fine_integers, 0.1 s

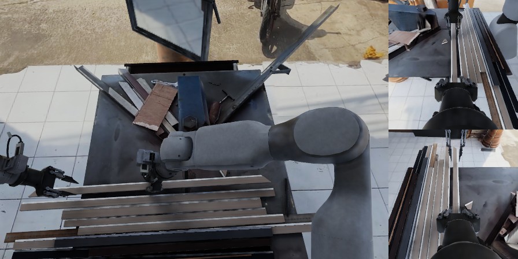R 378 185 20, -3 42 -91, 100 7 0, 28. L 360 428 34, 3 -52 -85, -100 -7 1, 39. Camera 119 18 875, 49 1 -87, 2 -100 0
37804,18512,1993,-19064,-20394,-4279,2832,36013,42846,3405,19776,-18495,5538,3918

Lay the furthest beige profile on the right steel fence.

37801,18531,2030,-19082,-20239,-4345,0,36031,42325,3313,19717,-18474,5675,3775
